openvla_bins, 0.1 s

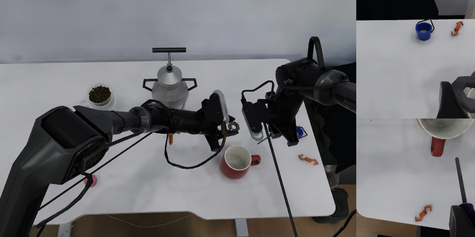R 249 34 705, 11 52 85, -19 -82 53, 12. L 148 23 753, 86 11 50, 14 89 -44, 31. Camera 850, 1 -49 -87

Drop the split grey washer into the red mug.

128 128 128 128 128 128 0 131 137 131 126 127 126 0
